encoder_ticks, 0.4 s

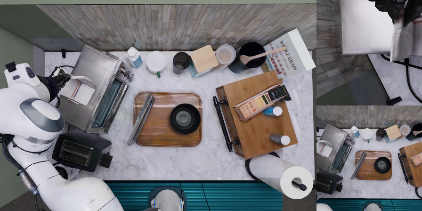R joints 29 23 11 -80 -25 122 -13, 655 418 332, 41 1 -91, -80 47 -36, 9. Camera 516 53 1063, 3 0 -100, 0 -100 0
2375,2308,2171,1134,1761,3430,1895,9

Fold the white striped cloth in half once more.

2500,2195,2144,899,1443,3474,2184,0
